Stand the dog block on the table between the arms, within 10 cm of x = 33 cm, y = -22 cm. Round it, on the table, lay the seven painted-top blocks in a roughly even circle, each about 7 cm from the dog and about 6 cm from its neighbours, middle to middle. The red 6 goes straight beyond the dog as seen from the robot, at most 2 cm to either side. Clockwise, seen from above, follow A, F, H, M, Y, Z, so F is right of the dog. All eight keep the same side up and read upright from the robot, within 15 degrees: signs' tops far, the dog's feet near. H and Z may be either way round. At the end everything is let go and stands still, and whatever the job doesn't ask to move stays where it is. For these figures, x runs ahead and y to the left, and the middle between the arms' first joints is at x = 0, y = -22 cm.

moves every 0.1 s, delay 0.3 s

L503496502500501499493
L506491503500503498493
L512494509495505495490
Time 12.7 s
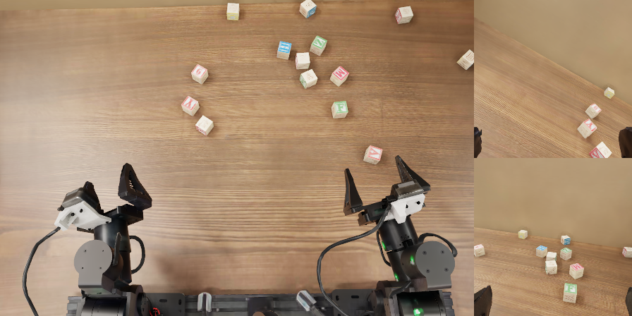C572 R559674303476499597597495524091 L437680300480511597587456523091

L517493514492507493493
L524493521486508489490
L528495525482509487492
L531496529480507485489
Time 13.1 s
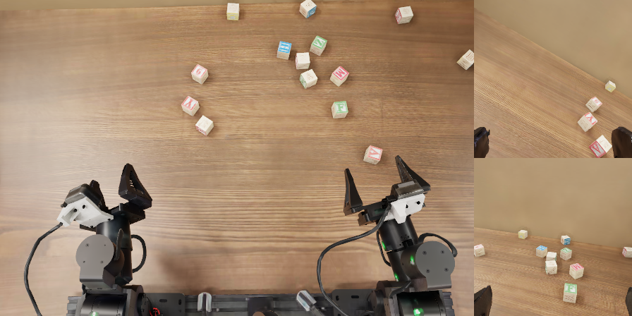C572 R559674303476499597597495524091 L439683302483520597586455524078

L533497530479506484493
L534499531478504484500
L534499532478502484500
L535499533478499485500
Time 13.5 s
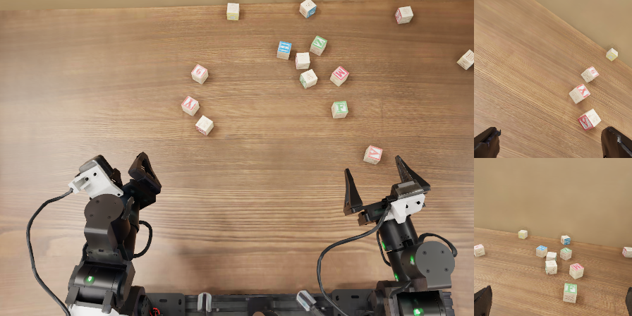C572 R559674303476499597597495524091 L448686310495547588582452531064

L535500533478497486500
L535502534478495488500
L535503535478494489500
L536505536478492490500
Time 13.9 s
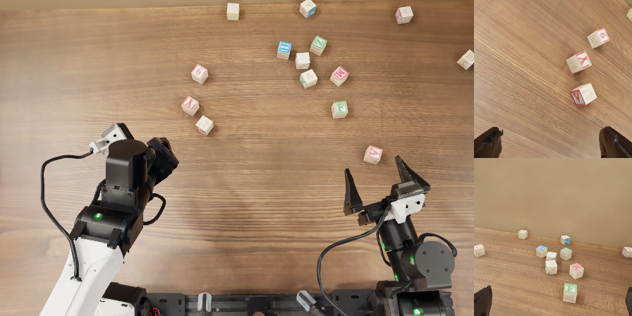C572 R559674303476499597597495524091 L458692318502574567577456546064

L536507535477490491500
L535509534478489493500
L535511535479488494500
L531511531482489496500
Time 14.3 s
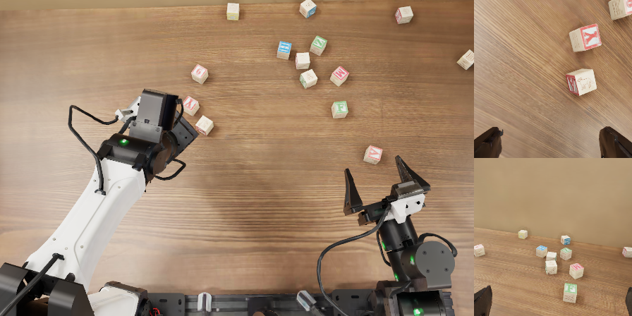C572 R559674303476499597597495524091 L467697327504592540570469564064

L528510528485490497500
L518508520491492498500
L511506515495493499500
L506503508497496499500
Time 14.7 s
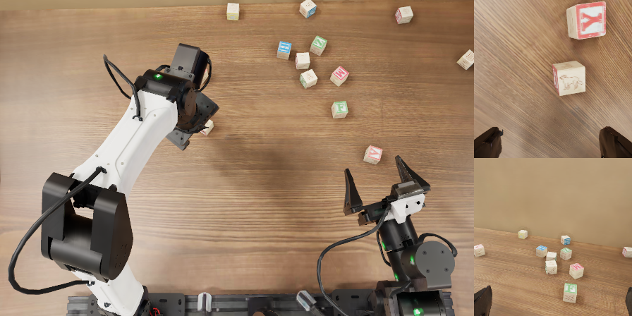C572 R559674303476499597597495524091 L476703335503599515562486577064

L505500507
L505499506
L504499505
L504500505
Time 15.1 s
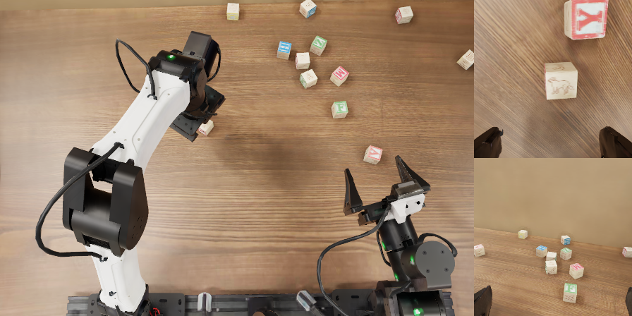C572 R559674303476499597597495524091 L477705338503599510558490581064

L504500505
L503500504
L502500502
hold
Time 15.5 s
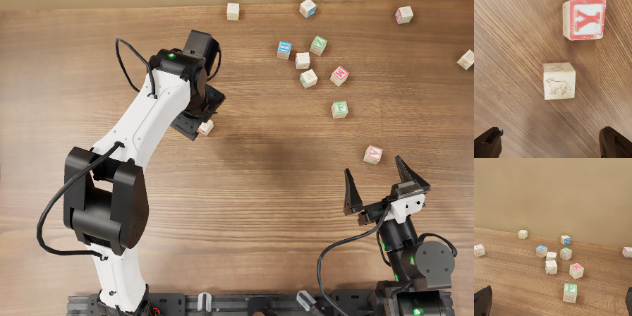C572 R559674303476499597597495524091 L477704338503599511557490581064

hold
hold
R500497502500500501492
R499495505500500501492
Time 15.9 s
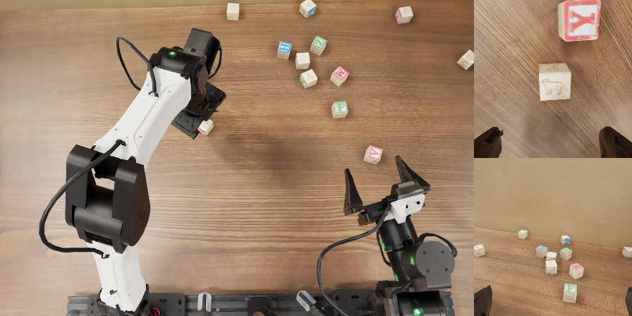C572 R559674303476499597597495524091 L478704339503599511557489581064

R498495515497501503489
R497496523493501505493
R496501535487503508490
R497496543487505511492
R496495550486507512489
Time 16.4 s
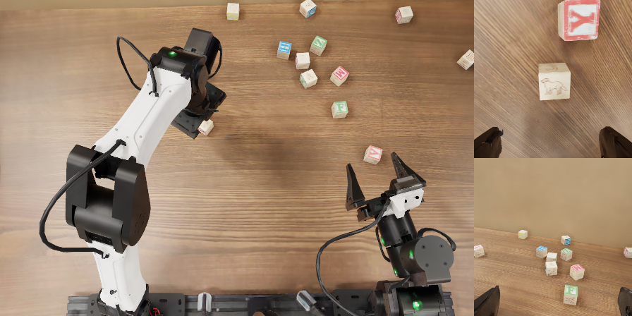C572 R558677307475504597597497525078 L478704339503599511557489581064

R497497553485509512492
R497497554485510512500
R497498555486511511500
R496499555486512510500
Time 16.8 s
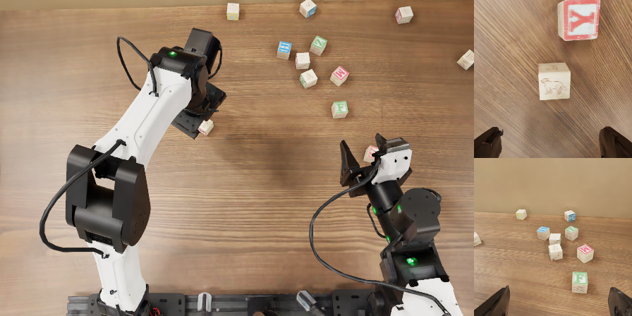C572 R555683321477525594597510521064 L478704339503599511557489581064

R496501555486513509500
R496501556487515508500
R496500558488515508500
R495502558489516507500 L498501505502499500500
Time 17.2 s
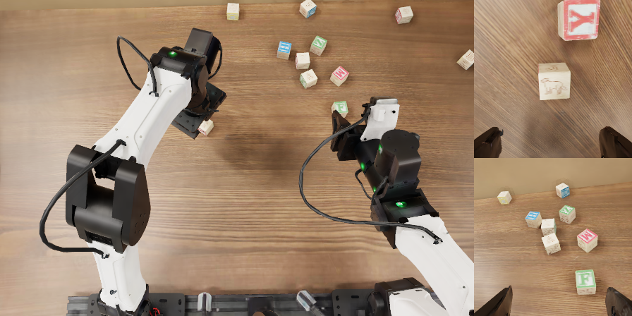C572 R554688337484545588598520508064 L478704339503599511557489581064

R495503558489516506500 L497503510503499499500
R495504557490517504500 L496510508501499500500
R495505558490517503500 L496517506
R495507558491518502500 L496524503498499501500
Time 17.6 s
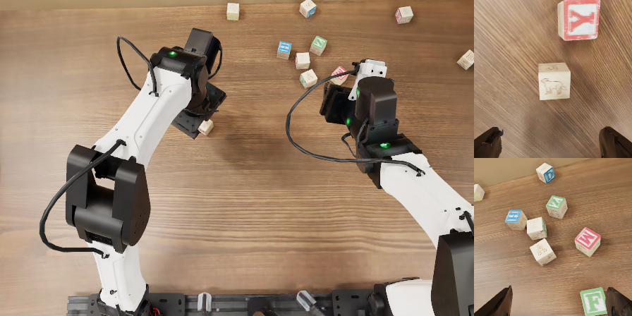C572 R552694354493562578597524490064 L478704339503599511557489581064

R495508559492518502500 L495530499495499502500
R495509557493518501500 L494535496493499502500
R495509556494518500500 L495535498494499502500
R495507549496516499500 L495528500496499501500
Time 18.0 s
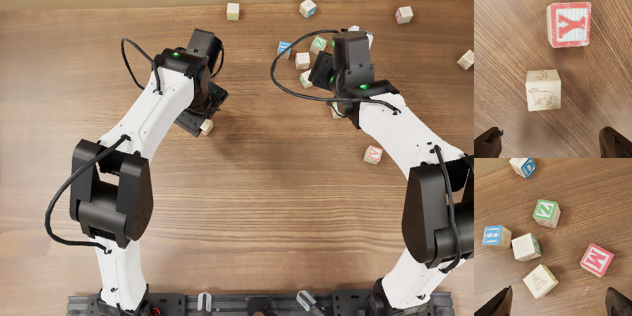C572 R550700371503575566594520472064 L479710341503599511557490581064

R496506543498514499500 L495523500496499501500
R499504530500511499500 L497516499497500501495
R501503521501509500500 L498510499498500501495
R501500512502506499500 L498504501
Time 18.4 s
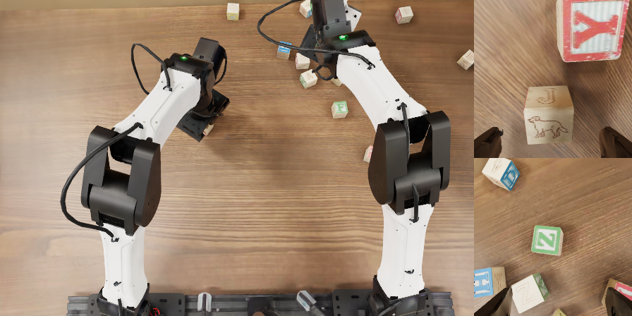C572 R548706385513583554589514457064 L479719341501600505558496582064

R501497509503504499500 L498501502
R501496506503503499500 L497501502
R500496506503503499500 L497501502
R500496506503503499500 L497501502
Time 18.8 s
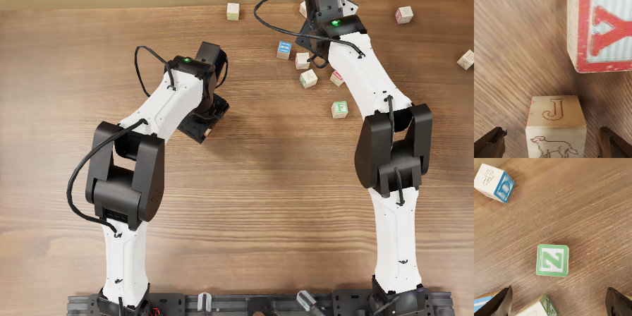C572 R548708389516584552587514452064 L478721340500600502558498582060

R500496506503503499500 L497501502
R500497505 L498501502
R499500503 L499501502
R499500502
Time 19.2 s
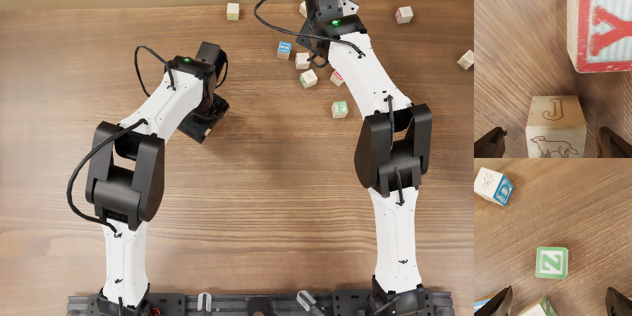C572 R549707390517583553586514451064 L478721340500600502558498582060

hold
hold
hold
hold
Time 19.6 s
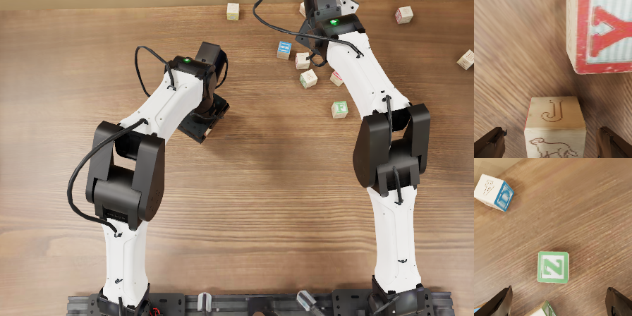C572 R548708390518582554586514450064 L479722340501600502558498582060

hold
L499500500500500500460
L499500500500500500460
L499500500500500500462
L499500500500500500470
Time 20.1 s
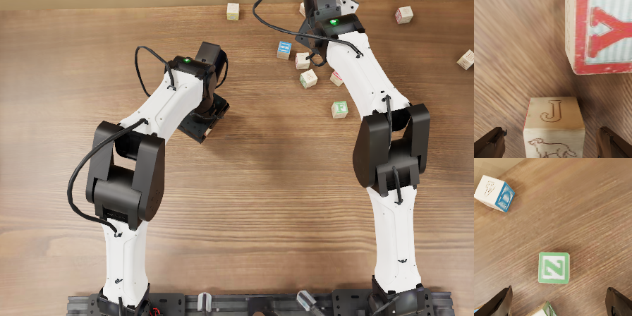C572 R548707391518582554586514450064 L479722341501600503558498582039

L499500500500500500470
L499500500500500500470
L499493500501500499490
L499486500503500499490
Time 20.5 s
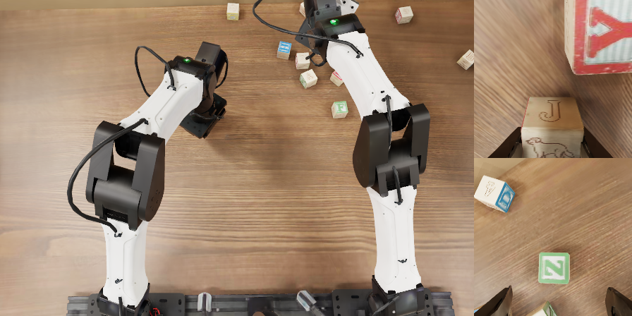C572 R548707391518582554586514450064 L478722341501600503557497582031

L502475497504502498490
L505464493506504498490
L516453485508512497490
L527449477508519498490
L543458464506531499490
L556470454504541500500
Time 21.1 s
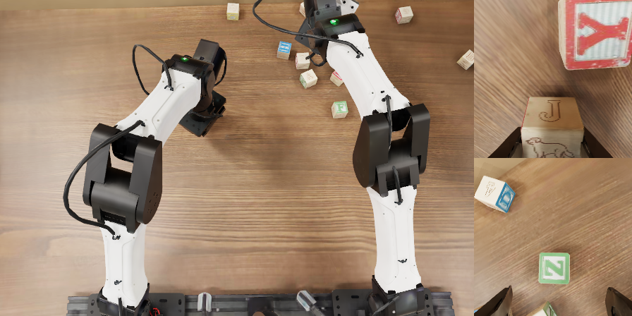C572 R548707391518582554586514450064 L479715341502600508559492580030

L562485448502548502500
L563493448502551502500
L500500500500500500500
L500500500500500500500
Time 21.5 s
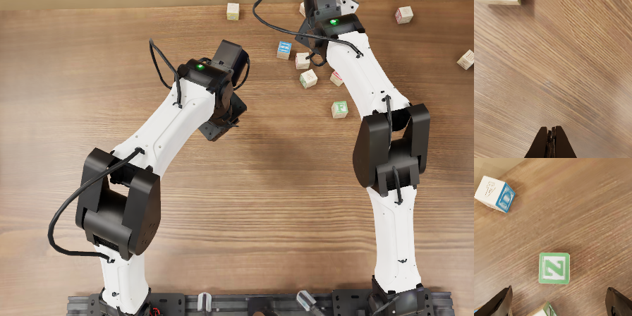C572 R548707391518582554586514450064 L496705332508599513583487554000

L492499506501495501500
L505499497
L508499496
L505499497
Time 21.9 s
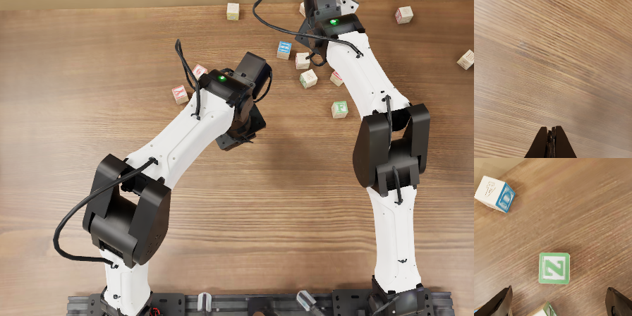C572 R548707391518582554586514450064 L500706329509599511589487544000

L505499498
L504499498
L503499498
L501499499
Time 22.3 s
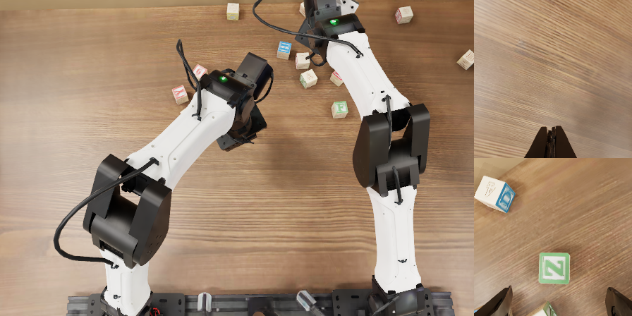C572 R548707391518582554586514450064 L501706328510599511589487543000

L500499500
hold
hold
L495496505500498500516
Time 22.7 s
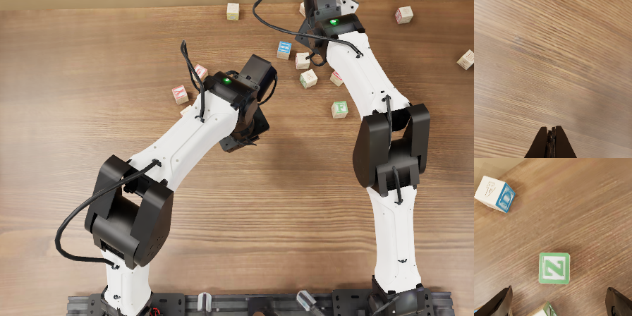C572 R548707391518582554586514450064 L502706328509599511590487542000

L490493510501497500516
L474492519500494501527
L458494526499491503516
L439499536498487504524
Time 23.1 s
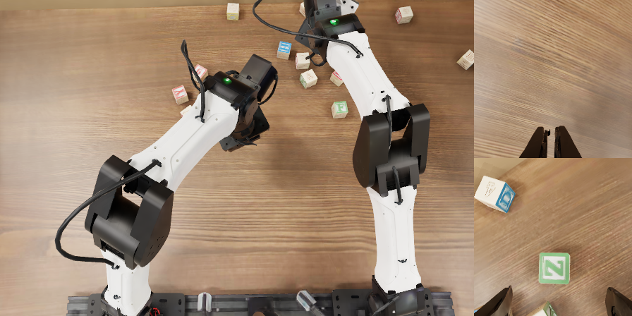C572 R548707391518582554586514450064 L502704329509599513590486542016

L431502540497486504517
L434507536496487504524
L441509532497489503516
L461511519497494502508
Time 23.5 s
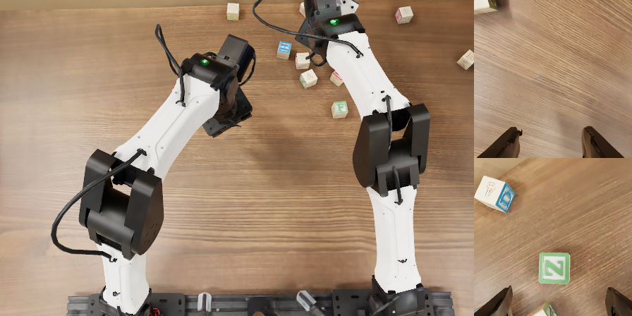C572 R548707391518582554586514450064 L487703339505599513584489553048

L476511509496497501500
L488507501496499500500
L493504500
L493501499
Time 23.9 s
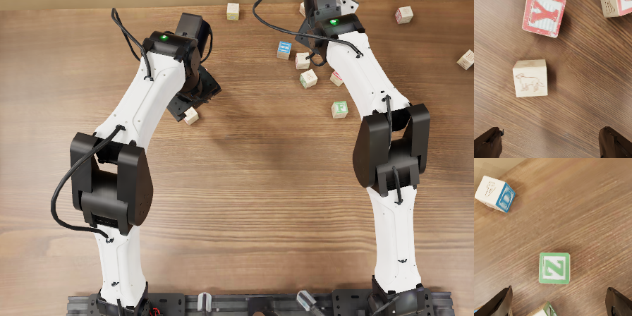C572 R548707391518582554586514450064 L473705348501599511579492561064

L493501499
L493502499
L493502499
L494502499
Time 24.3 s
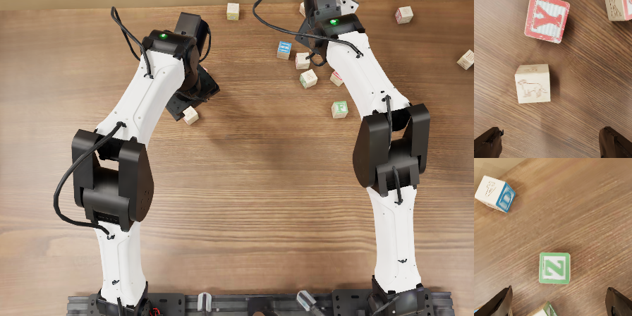C572 R548707391518582554586514450064 L473706348501599510579493561064

L497501499
hold
hold
hold
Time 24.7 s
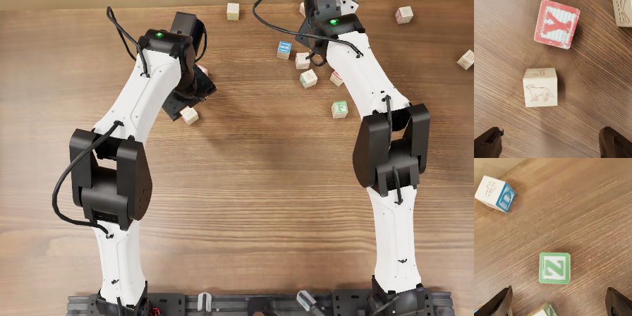C572 R548707391518582554586514450064 L470706348501600509578494562064

hold
L496503501
L491505503500499499500
L491514501498499499500
L493522499496499500500
L498530497494500501500
L500535496493500501500
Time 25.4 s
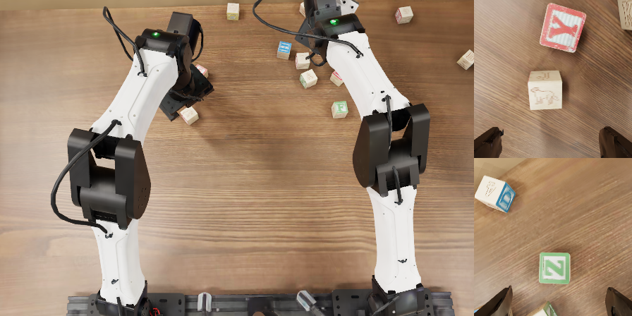C572 R548707391518582554586514450064 L468707348501600508578494563064

L501532498495500501500
L501527501496500500500
L501517500498500501495
L502511500499501501495
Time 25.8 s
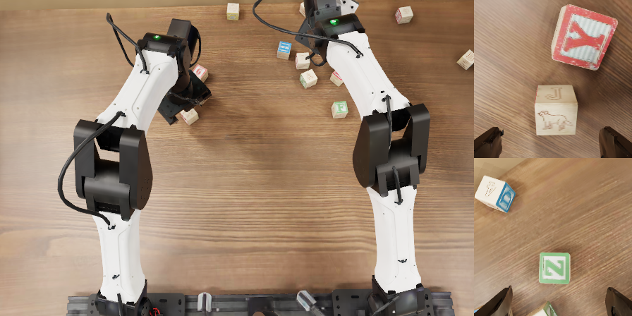C572 R548707391518582554586514450064 L468717348500600501578499563064

L502504501
L502502502
L502502501
L503502501
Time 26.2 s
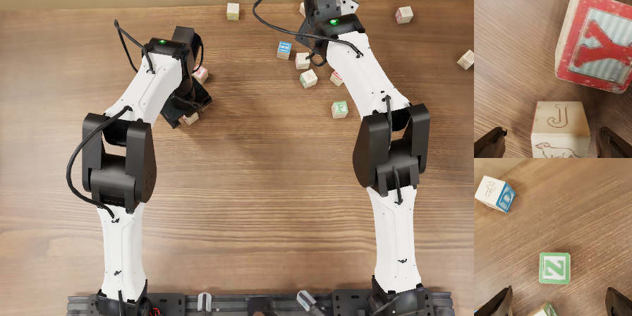C572 R548707391518582554586514450064 L468721347500600498578501563059

L503502501
L503502501
L502501500
L502502498
L501502498
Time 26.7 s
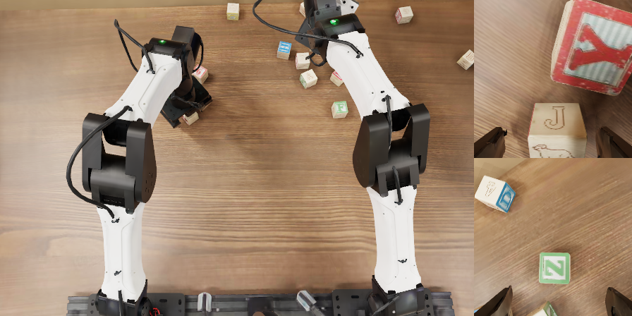C572 R548707391518582554586514450064 L468721348500600499578501563059

L501502498
L500501497
L500501497
L500502497
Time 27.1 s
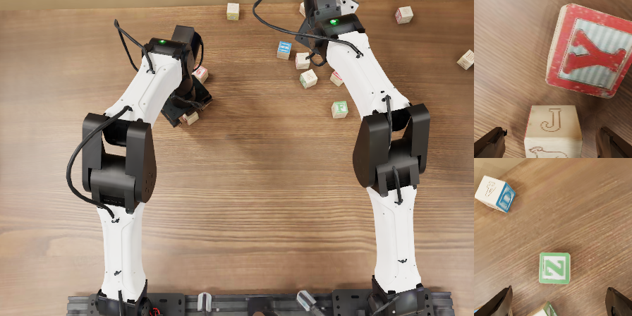C572 R548707391518582554586514450064 L468721348500600500578500563059

L500501498
hold
hold
hold
L500500500500500500460
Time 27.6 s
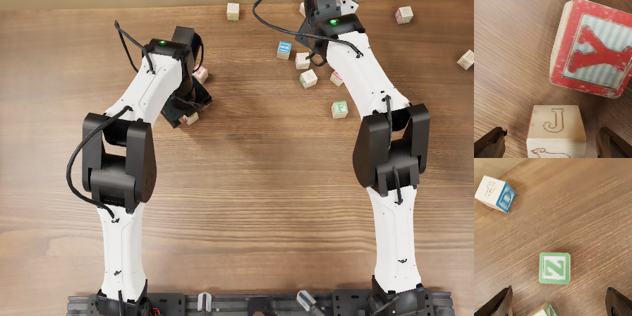C572 R548707391518582554586514450064 L468722348500600499578501563059

L500500500500500500460
L500500500500500500462
L500500500500500500471
L500500500500500500471
L500500500500500500471
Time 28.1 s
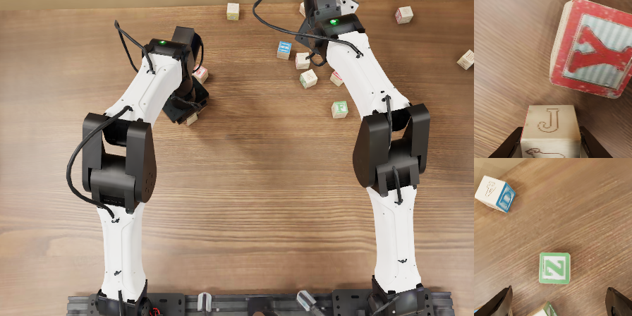C572 R548707391518582554586514450064 L468722348500600499578501563030

L500493500
L500486500502500500490
L503475499505501499490
L506464496506502499490
L517452490508506498490
L527444486510509498490
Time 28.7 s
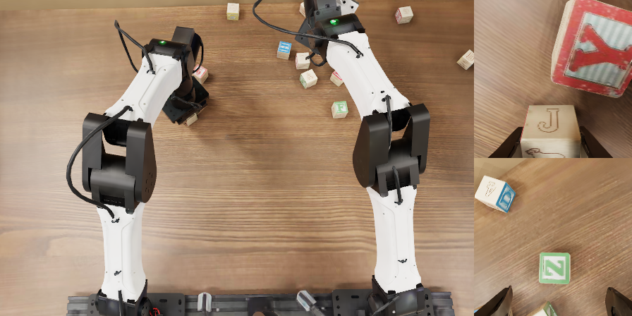C572 R548707391518582554586514450064 L468722347500600499578501563030

L543449476509516498490
L553458467508521498490
L562473460506526499490
L566483457504528499490
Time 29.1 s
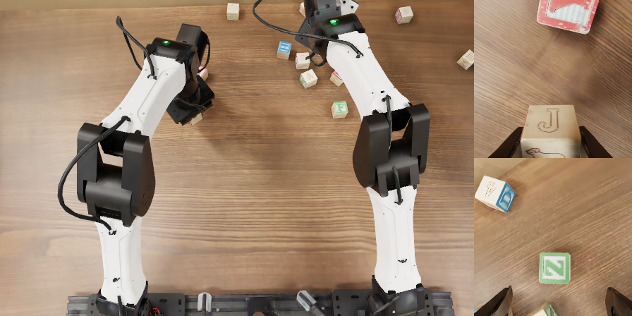C572 R548707391518582554586514450064 L476710343502600505583496556030

R501500501499500502500 L564499459502528500490
R502499503499500503500 L561512460500527501490
R501507505497500505500 L548520467499522502490
R501519504495500505500 L538526474497518503490
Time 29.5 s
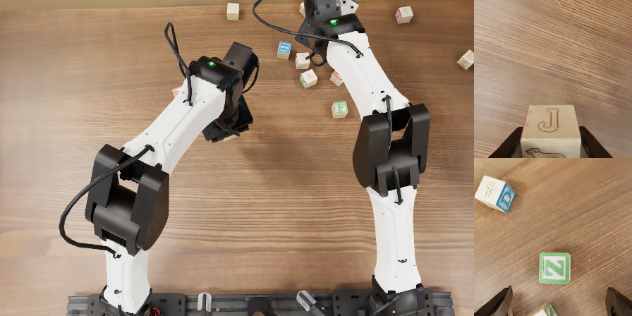C572 R548707391518582554586514450064 L498707328503600505596496529030

R503531507496501504500 L521531484496512504490
R505535509498502503500 L511529493497507503490
R505532510499502502500 L505520500498504502490
R506527509 L502515501
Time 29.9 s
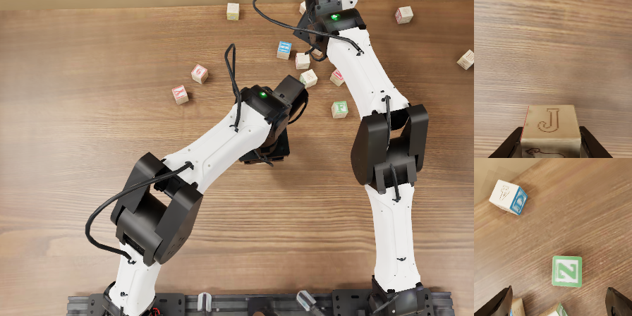C572 R547709393513583554586517452064 L513715317501600501600499507030

R505522504499502501495 L501509503499501501490
R504519499498502500495 L501503505
R503514497 L502500505
R504514496498502500500 L502498505
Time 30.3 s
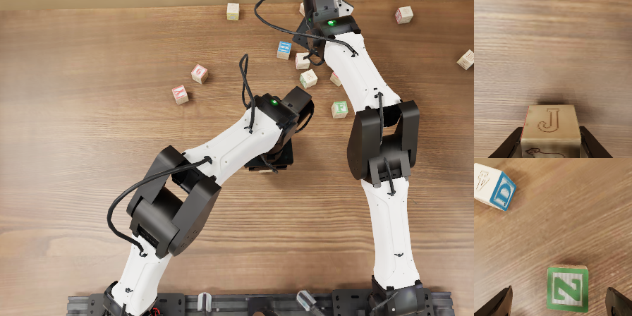C572 R547717396513584553585518451062 L513721316499600498600501505030

R504514496 L502498505
R504515495497502500500 L502498505
R504515494496502500500 L502498505
R504514494496502500500 L502498505
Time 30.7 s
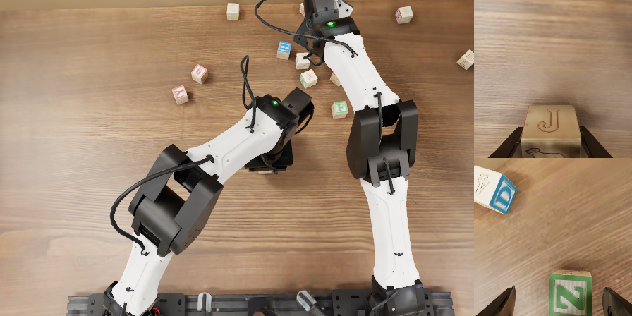C572 R547717397512583555585519452060 L513722316498600498600502505030

R504514494496501500500 L502498505
R504511495497501499500 L502498503
R503507496 L502498502
R502503498 L501498502
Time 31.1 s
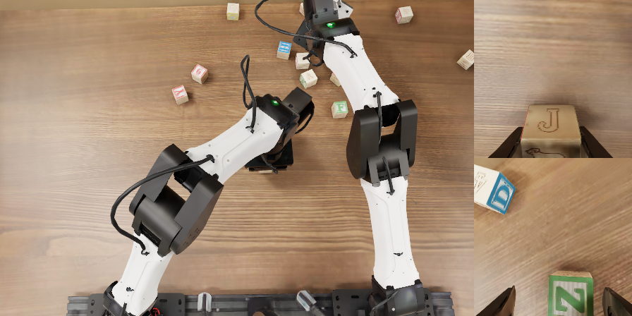C572 R547719396513584553585519451059 L514722317499600498600501504030

R502501499 L501498501
hold
hold
hold
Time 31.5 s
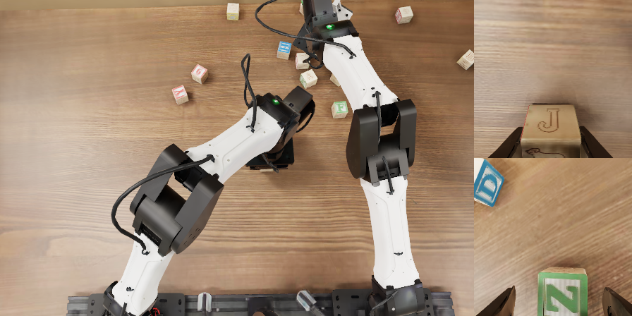C572 R548721395513585552585517450059 L514722317499600499600501504030

hold
R501499500500500500460 L500499500500499500526
R501499500500500500460 L500499500500499500526
R501499500500500500461 L500499500500499500522
R500500500500500500469
R500499500500500500469
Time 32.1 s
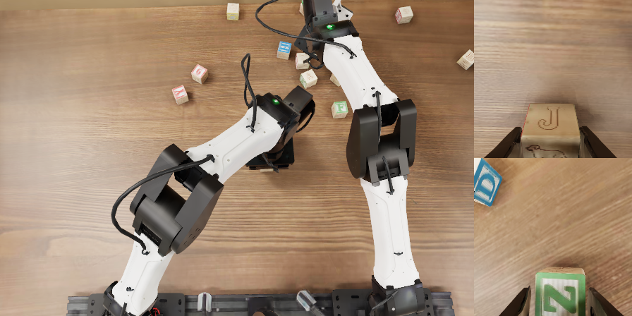C572 R548721395513585552585517450032 L514721317499600499600501504055

R500500500500500500469
L500494501501500499500
L500488500502500499500
R500493501501500500490 L500477500504500497500
R500487501502500500490 L499467500505500496500
R500473500504500501490 L496456503507500494500
R500460500505500501490 L494452506508500493500
R495451495505497501490 L489454518509503491508
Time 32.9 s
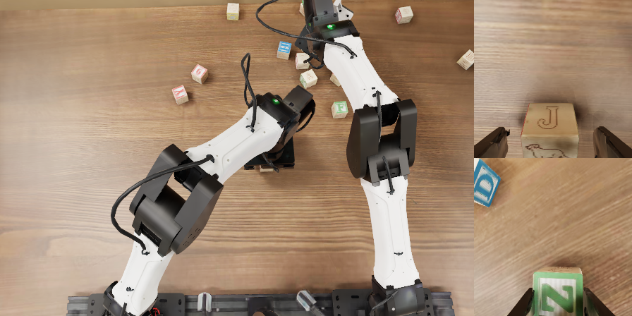C572 R548721395513585551585517450032 L514719318500600500600500504056

R489441494506493501490 L481457530510506491508
R480436485505483500490 L469466546511510491500
R472437476502473499490 L462471554512515492500
R459447462498459497490 L457483560513520494500
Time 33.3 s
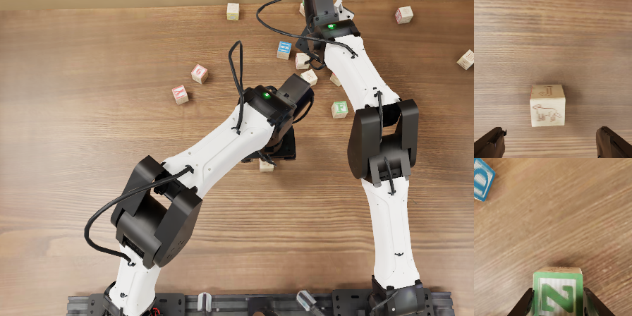C572 R549718392514586549585515450032 L512707322507599508600492503063

R448456452495447496490 L455492561513524496500
R440465442495438496490 L454499562514527499500
R437468439496433498490 L454506561514529501500
R437470436499430501490 L455509558515530503500
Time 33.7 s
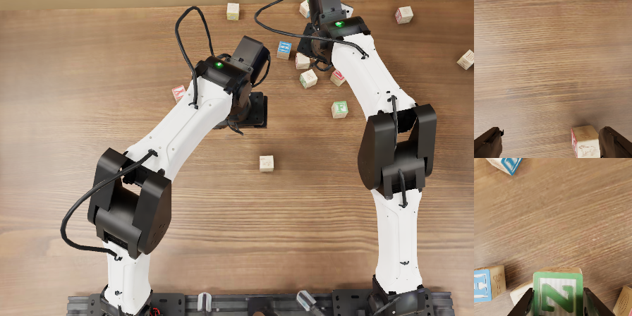C572 R543709381503589545596509475032 L497701342515597520599486492063

R437471436501429504490 L457507556516530504500
R437474435504428507490 L465506547514528504500
R436477434506428510490 L472506540513525504500
R438485434507430514490 L484509523508520504500
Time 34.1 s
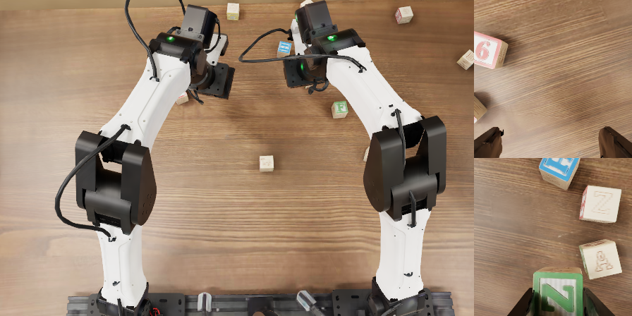C572 R529708361482594529593507536032 L481703363519593531595491469063

R439490434507431517490 L493511510504515503500
R445504440506439518490 L499507503502510502500
R450514447504446519490 L501504503501507500500
R461517461503459517490 L500502503501505499500
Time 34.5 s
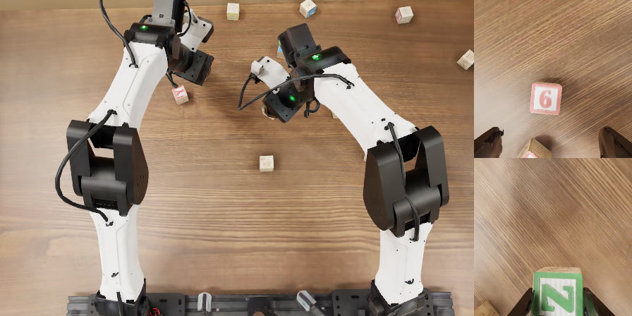C572 R513711341462592506550515585032 L473706372520591536587499452063

R470519472501470514490 L500502503501503499500
R480515482500481510490 L500502501
R484509489500488508490 L500502501
R487501495500493507490 L499502501
